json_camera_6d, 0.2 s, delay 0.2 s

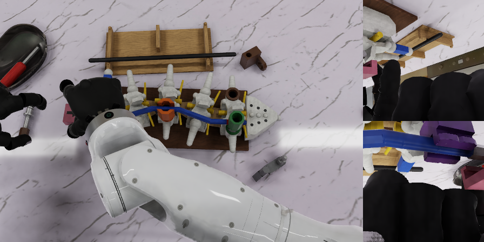R -191 -12 635, -64 27 72, -4 92 -38, 33, tips -20 -118 210, -10 -159 203, -24 -125 103, -9 -127 94, 10 -120 89. L -276 -1 623, 53 34 77, 36 -92 16, 47, tips -17 128 202, -8 182 195, -15 136 94, 0 135 82, 16 127 79. Camera 700, -2 -35 -93
{"right": {"position": [-0.191, -0.012, 0.635], "rotation": [0.765, 0.275, 0.582, -0.041, 0.923, -0.383], "gripper": 0.033, "thumb": [-0.020, -0.118, 0.210], "index": [-0.010, -0.159, 0.203], "middle": [-0.024, -0.125, 0.103], "ring": [-0.009, -0.127, 0.094], "little": [0.010, -0.120, 0.089]}, "left": {"position": [-0.276, -0.001, 0.623], "rotation": [-0.768, -0.189, 0.612, 0.356, -0.920, 0.163], "gripper": 0.047, "thumb": [-0.017, 0.128, 0.202], "index": [-0.008, 0.182, 0.195], "middle": [-0.015, 0.136, 0.094], "ring": [0.000, 0.135, 0.082], "little": [0.016, 0.127, 0.079]}}

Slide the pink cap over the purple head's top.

{"right": {"position": [-0.189, -0.009, 0.645], "rotation": [0.766, 0.279, 0.580, -0.044, 0.922, -0.385], "gripper": 0.019, "thumb": [-0.021, -0.118, 0.210], "index": [-0.010, -0.159, 0.203], "middle": [-0.024, -0.125, 0.103], "ring": [-0.009, -0.127, 0.094], "little": [0.010, -0.120, 0.089]}, "left": {"position": [-0.276, -0.001, 0.623], "rotation": [-0.768, -0.190, 0.611, 0.357, -0.920, 0.163], "gripper": 0.050, "thumb": [-0.017, 0.129, 0.201], "index": [-0.008, 0.182, 0.195], "middle": [-0.015, 0.136, 0.094], "ring": [0.000, 0.136, 0.082], "little": [0.016, 0.127, 0.079]}}
